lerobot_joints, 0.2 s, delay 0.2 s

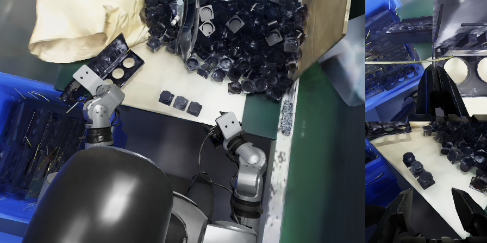R joints -1 -15 1 -25 -5 36 48, 264 -91 99, 59 62 -52, 73 -69 0, 56. L joints -25 7 21 -5 -52 45 81, 281 279 59, 26 58 -77, 90 -44 -3, 2. Camera 92 -47 757, 22 6 -97, 24 -97 -1
{"right_j1.pos": -0.8, "right_j2.pos": -15.0, "right_j3.pos": 0.5, "right_j4.pos": -25.0, "right_j5.pos": -5.2, "right_j6.pos": 36.2, "right_j7.pos": 48.2, "right_grip.pos": 70, "left_j1.pos": -24.8, "left_j2.pos": 6.6, "left_j3.pos": 21.5, "left_j4.pos": -5.4, "left_j5.pos": -51.9, "left_j6.pos": 45.3, "left_j7.pos": 81.2, "left_grip.pos": 2}

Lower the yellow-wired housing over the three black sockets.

{"right_j1.pos": -0.7, "right_j2.pos": -15.1, "right_j3.pos": -0.2, "right_j4.pos": -25.2, "right_j5.pos": -4.4, "right_j6.pos": 35.9, "right_j7.pos": 48.4, "right_grip.pos": 70, "left_j1.pos": -25.1, "left_j2.pos": 6.5, "left_j3.pos": 21.6, "left_j4.pos": -5.7, "left_j5.pos": -52.0, "left_j6.pos": 45.4, "left_j7.pos": 81.0, "left_grip.pos": 0}
